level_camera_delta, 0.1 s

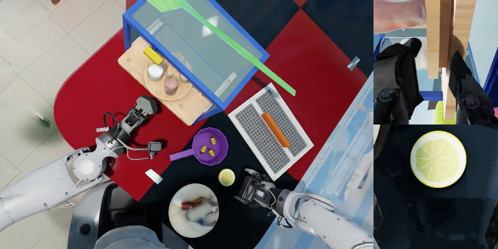R 370 770 -118, -48 85 24, 44 0 90, 92. L 48 704 140, 66 0 75, 2 100 -2, 22. Camera 846, 22 97 11, 97 -22 0

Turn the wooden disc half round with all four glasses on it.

R500500500 L476495529502523502501
